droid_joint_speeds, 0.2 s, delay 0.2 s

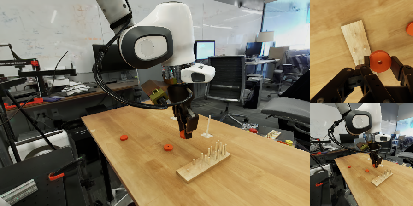R joints 12 12 -15 -142 17 162 -1, 512 -37 135, 15 3 -99, 29 95 8, 36. Camera 212 -358 371, 49 82 -30, 84 -53 -6

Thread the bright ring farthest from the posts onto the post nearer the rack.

[0.11, 0.43, 0.02, 0.75, -0.06, -0.25, 0.26, 0.99]
